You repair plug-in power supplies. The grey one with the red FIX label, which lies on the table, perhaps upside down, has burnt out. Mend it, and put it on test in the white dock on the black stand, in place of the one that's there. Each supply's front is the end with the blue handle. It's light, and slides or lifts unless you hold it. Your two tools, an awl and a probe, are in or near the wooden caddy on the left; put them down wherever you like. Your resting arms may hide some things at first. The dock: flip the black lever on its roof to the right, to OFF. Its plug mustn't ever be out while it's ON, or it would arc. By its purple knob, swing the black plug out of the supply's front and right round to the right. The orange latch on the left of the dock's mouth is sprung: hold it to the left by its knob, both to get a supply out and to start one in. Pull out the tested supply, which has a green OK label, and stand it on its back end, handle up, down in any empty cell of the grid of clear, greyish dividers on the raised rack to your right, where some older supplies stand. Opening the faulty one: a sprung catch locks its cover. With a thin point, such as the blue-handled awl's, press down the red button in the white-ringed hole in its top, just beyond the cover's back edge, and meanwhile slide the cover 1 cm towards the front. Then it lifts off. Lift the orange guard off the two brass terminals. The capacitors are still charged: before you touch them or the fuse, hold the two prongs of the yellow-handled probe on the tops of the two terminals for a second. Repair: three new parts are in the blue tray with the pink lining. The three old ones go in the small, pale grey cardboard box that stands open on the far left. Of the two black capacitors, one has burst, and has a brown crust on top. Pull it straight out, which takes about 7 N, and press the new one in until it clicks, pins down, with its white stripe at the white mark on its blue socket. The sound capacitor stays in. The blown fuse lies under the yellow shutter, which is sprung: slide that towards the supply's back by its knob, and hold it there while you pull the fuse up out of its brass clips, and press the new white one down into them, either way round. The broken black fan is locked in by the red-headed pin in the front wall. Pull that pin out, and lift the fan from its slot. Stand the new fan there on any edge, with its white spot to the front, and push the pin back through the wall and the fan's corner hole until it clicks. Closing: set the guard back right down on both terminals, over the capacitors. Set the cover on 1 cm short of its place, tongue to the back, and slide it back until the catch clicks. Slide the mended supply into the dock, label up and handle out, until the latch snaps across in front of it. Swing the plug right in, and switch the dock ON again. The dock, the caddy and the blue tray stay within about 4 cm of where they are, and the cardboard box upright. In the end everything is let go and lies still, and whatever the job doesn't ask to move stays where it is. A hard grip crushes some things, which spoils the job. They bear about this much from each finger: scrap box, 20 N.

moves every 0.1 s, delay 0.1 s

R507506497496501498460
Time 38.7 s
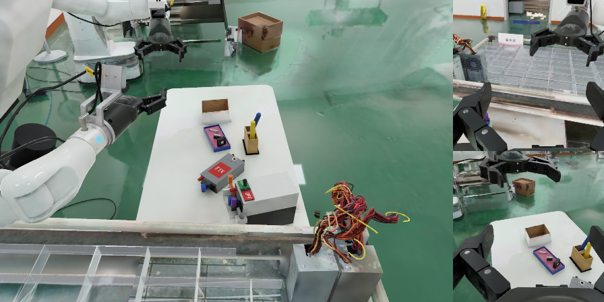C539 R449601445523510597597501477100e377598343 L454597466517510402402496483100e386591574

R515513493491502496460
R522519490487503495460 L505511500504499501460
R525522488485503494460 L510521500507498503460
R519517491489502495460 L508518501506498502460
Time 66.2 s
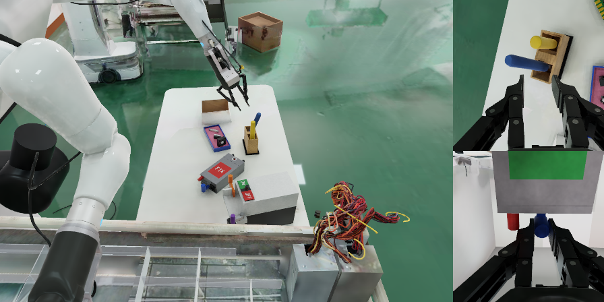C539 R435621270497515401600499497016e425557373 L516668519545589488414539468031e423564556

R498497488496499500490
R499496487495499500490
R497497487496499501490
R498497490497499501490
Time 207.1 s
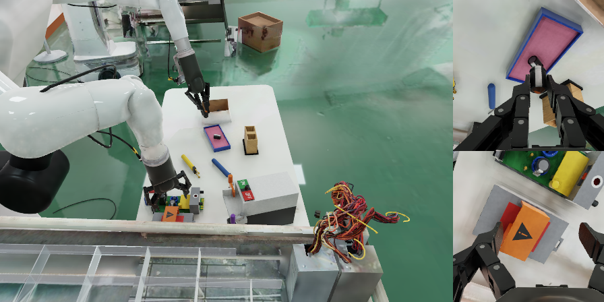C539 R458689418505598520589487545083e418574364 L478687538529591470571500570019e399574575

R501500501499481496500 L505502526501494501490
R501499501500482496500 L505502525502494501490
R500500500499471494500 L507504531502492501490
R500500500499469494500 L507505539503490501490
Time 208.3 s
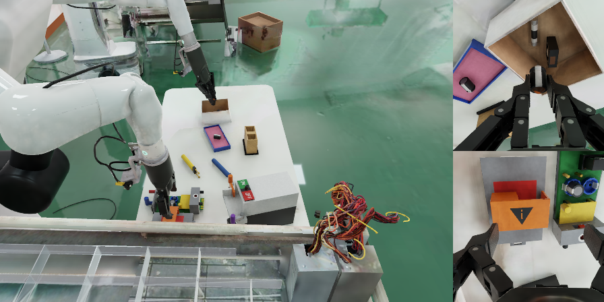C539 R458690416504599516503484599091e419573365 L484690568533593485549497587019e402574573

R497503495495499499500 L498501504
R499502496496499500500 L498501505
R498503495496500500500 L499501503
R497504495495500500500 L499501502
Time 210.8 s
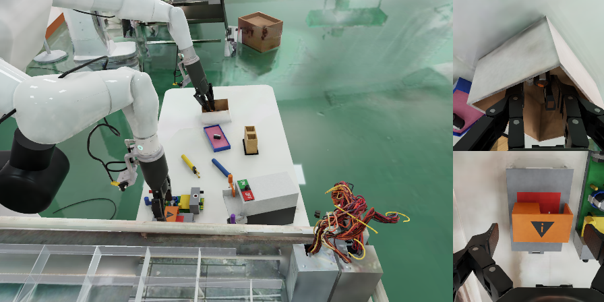C539 R455693411506600500502500600091e423573372 L481706572532594485549497587031e405583568

L501483499
L500468500
L502466490
L502473474
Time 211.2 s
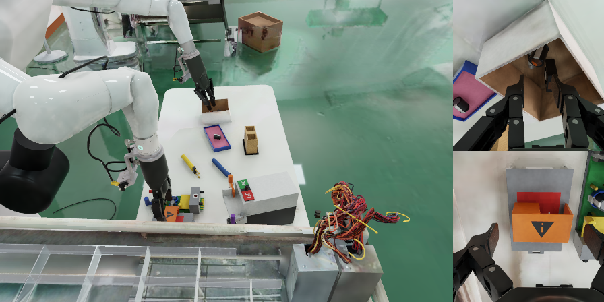C539 R455693411506600500502500600091e423573372 L482698570533593485548498588031e403579571

L503487465501502498500
L503498468
L501505468500501498500
L502503480
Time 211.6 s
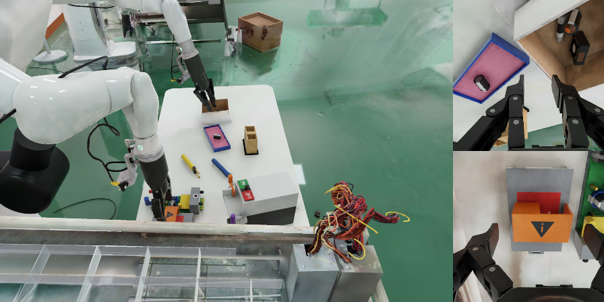C539 R455693411506600500502500600091e423573372 L484693556534593485548497588031e399575575

L500505481498497493500
L501508475496493488500
L496511472493496486500
L498509476491497486500
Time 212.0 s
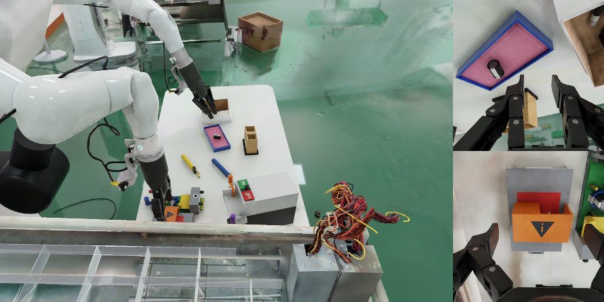C539 R455693411506600500502500600091e423573372 L485695545547586482541496591031e392577578

L497508481490496486500
L500506480491497485500
L498505488495499492500
L498505489497498493500
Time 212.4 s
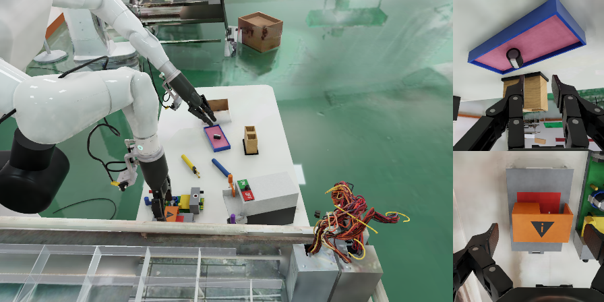C539 R455693411506600500502500600091e423573372 L485698537563573475536500593031e381585579

L503502489497495491500
L495509488497495492500e461543482
L495508491498497495500
L499504492499498496500
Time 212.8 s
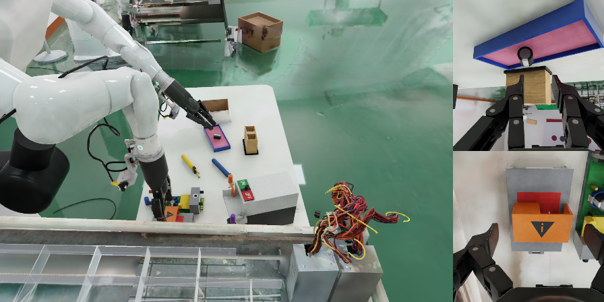C539 R455693411506600500502500600091e423573372 L485700532572564476531501595031e367600574

L501501493498497496500
L498504492498497497500
L499504493499497497500
L500504493499497496500
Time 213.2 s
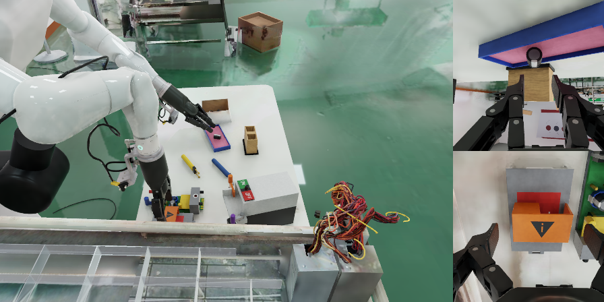C539 R455693411506600500502500600091e423573372 L485700530577560477527501596031e361607568

L499503495
L498502498
hold
hold
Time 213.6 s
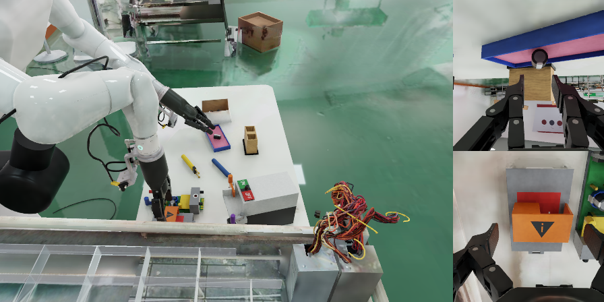C539 R455693411506600500502500600091e423573372 L485701528579557479525502597031e358612564

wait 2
L504506499501500501500
L507510499
L507511498502500502500
L506510499
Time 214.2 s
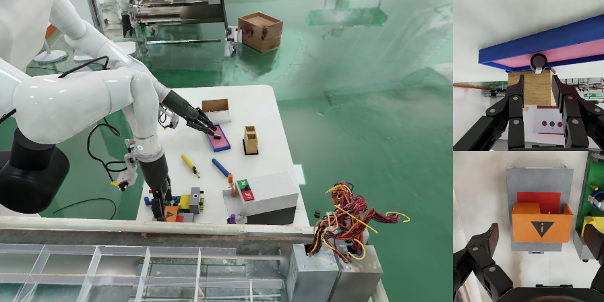C539 R455693411506600500502500600091e423573372 L487704528578559479525500597031e360613563

L505505499
L501506500
L500507499
L500508499
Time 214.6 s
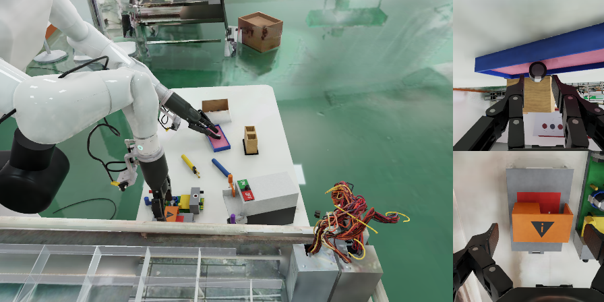C539 R455693411506600500502500600091e423573372 L488706528578559480525500597031e362614562

L501507499
L500506499
L500503499500499500469
L500501499500499500469
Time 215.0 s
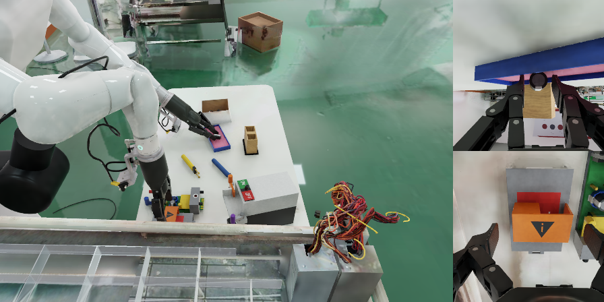C539 R455693411506600500502500600091e423573372 L488709528578559480525499597025e363615561

L499501499500500500482
L500501501500500500482
L499501501500500501482
hold
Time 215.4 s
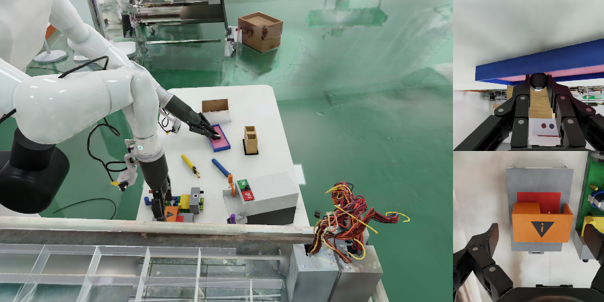C539 R455693411506600500502500600091e423573372 L488709528578559480525500597019e363615560

hold
hold
hold
L500493500500501500490
L500484500499501499490
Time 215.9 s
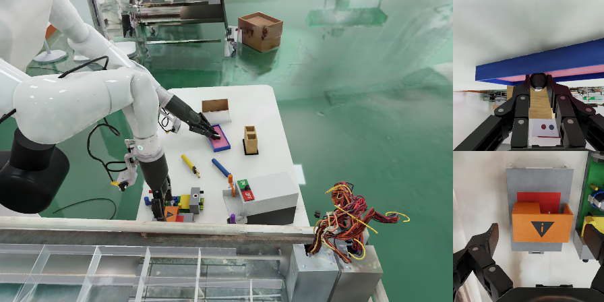C539 R455693411506600500502500600091e423573372 L488709528578560480525500597019e363615561

L501479500499501498490
L500480500499502499490
L500487500481487505490
L501495500463472510490
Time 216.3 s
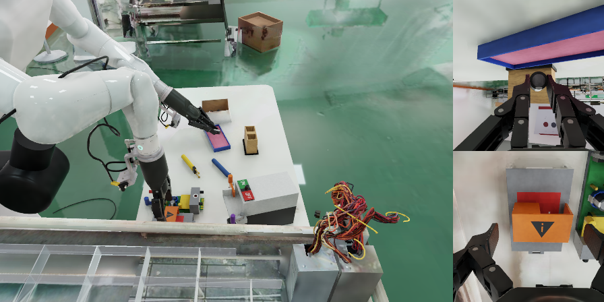C539 R455693411506600500502500600091e423573372 L488702528578559478522507597019e361612564

L500499497457468512490
L500500498457469512490
L500499499458468512490
L500499499458468513490
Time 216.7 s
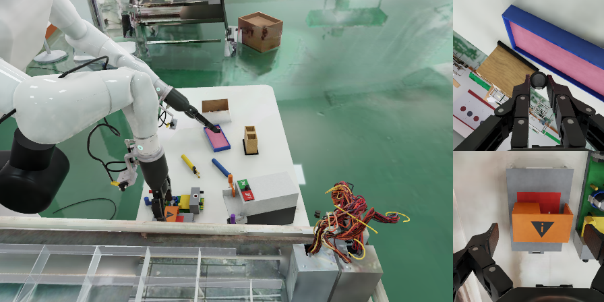C539 R455693411506600500502500600091e423573372 L488701528578559479473562573019e360613563

L497498488472483510490e499502498
L494497483487498506490
L490495477490503508490
L488495472487503511490
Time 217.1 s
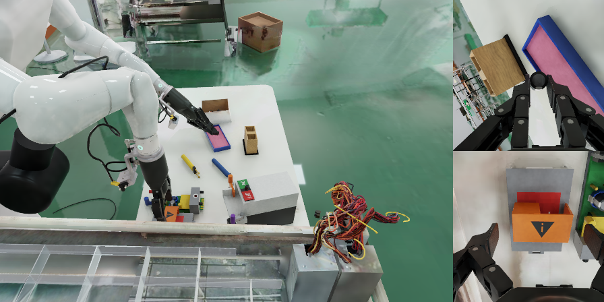C539 R455693411506600500502500600091e423573372 L485701523574561473451577540019e360613563

L487494468487503512490
L486495469487503514490
L486494468489503515490
L486494469490501517490
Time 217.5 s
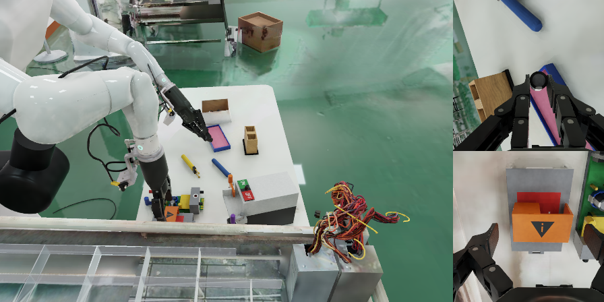C539 R455693411506600500502500600091e423573372 L480700510560568458437573526019e368608567

L485495467493501517490
L485495468494500517490
L491496480497502509490
L491497479498500509490
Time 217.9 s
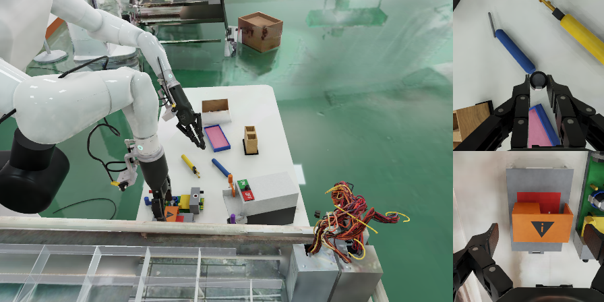C539 R455693411506600500502500600091e423573372 L474698498544575450421558518019e380605567

L486498472496498515490
L491495475497501509490
L491495477498498509490
L485497471498496514490
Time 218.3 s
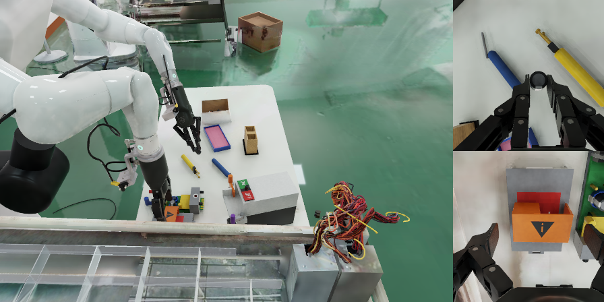C539 R455693411506600500502500600091e423573372 L470697489532579448411545513019e388604564

L490494472498499510490
L489496474498499510490
L485498471498497513490
L488495471498498510490
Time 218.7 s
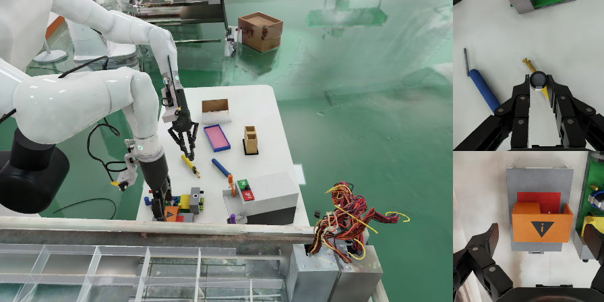C539 R455693411506600500502500600091e423573372 L464695478520582446404528506019e397604559

L488496472498498511490
L486497470497498515490
L490495474497500511490
L491497474498499508490
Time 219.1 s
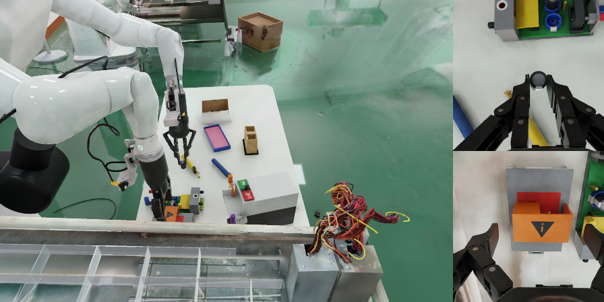C539 R455693411506600500502500600091e423573372 L459694466507582443401510502019e406604551

L489500469499499509490
L488499463498500509490
L493498476499500505490
L494502478
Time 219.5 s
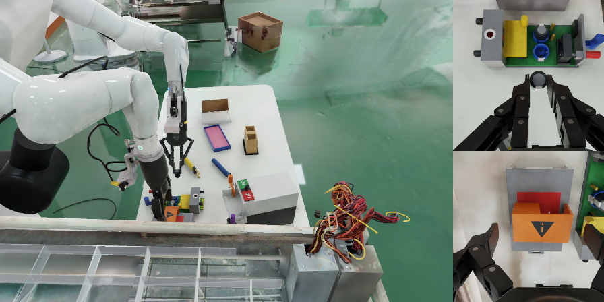C539 R455693411506600500502500600091e423573372 L455693455498581441400498500019e413604542

L496505476
L495504472
L496504478
L497503484e504498496
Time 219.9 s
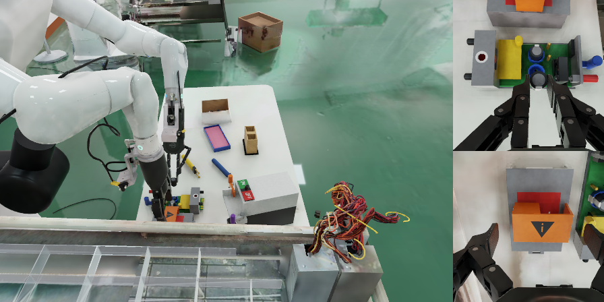C539 R455693411506600500502500600091e423573372 L454695447498581442400497500019e414606538

L499506492e503497500
L501508497
L501509499
L499507497
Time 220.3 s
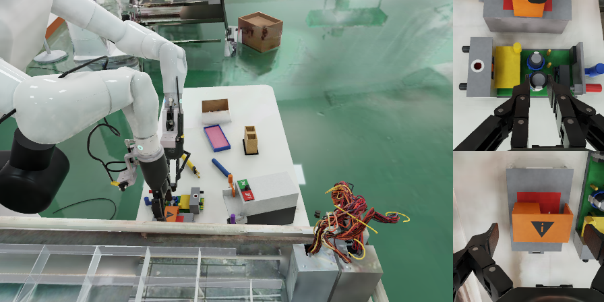C539 R455693411506600500502500600091e423573372 L453698443498581442400497500019e415606536

L499507497
L499507498
L499508498e502498501
L500505498e503496502
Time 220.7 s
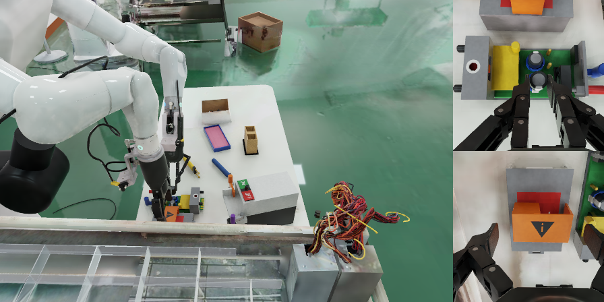C539 R455693411506600500502500600091e423573372 L453701442497581442400497500019e415607535

hold
L502499500
hold
hold
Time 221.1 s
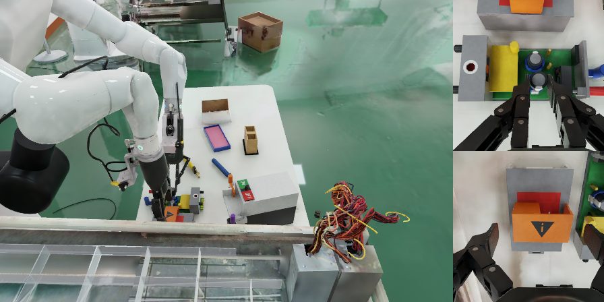C539 R455693411506600500502500600091e423573372 L453701442497581442400497500019e415606535

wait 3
L500505499
L500510498
L498512498
L498511498
L499508499
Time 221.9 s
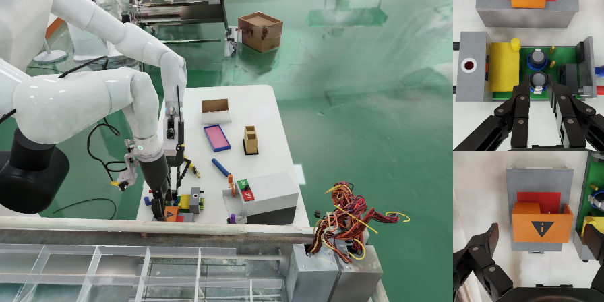C539 R455693411506600500502500600091e423573372 L453705442498581442400498501019e415607534

L499507499e502498499
L499507500e502497500
L499505501
L499506502
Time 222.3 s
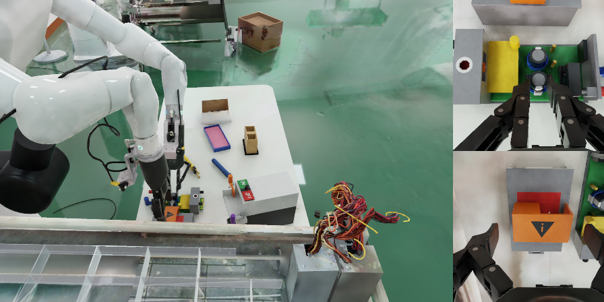C539 R455693411506600500502500600091e423573372 L453707441498581441400498501019e415606533

L498508503
L498506503
L498504502
L498504502
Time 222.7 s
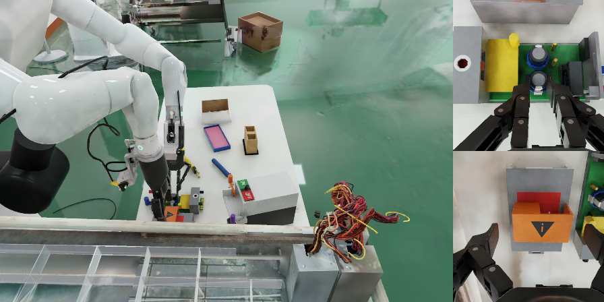C539 R455693411506600500502500600091e423573372 L453708441498581441400498501019e415607533

L498504502
L498504502
L498504502
L498504502
L498504502
L498504502
L498504502
L498504502
L498504502
L498504502
L499502501
L500500500
L500500500501500500514
L500500500501500500509
L500500500501500500507
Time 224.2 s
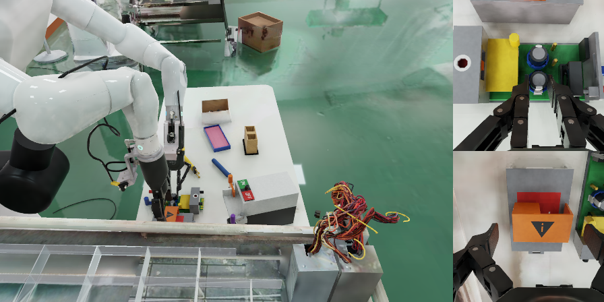C539 R455693411506600500502500600091e423573372 L453708441498581442400497500024e415607532

hold
hold
hold
R500513501 L500490500
R501526502 L500479500
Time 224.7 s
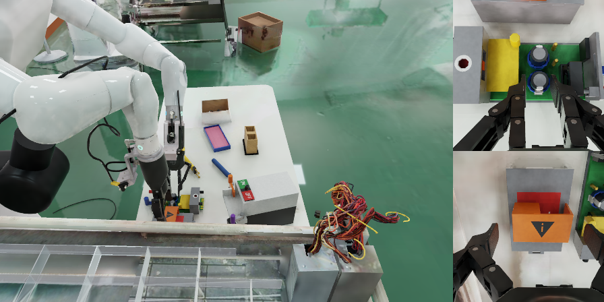C539 R455694411506600500502500600091e423573372 L453707441498582442400497500027e416606533

R499520500500501501465 L513478509501496499509
R500506500500501501465 L522483519502493498509
R501500500500500500474 L519490517502494498506
R500499501501500500488 L521491516501493498500e503488513
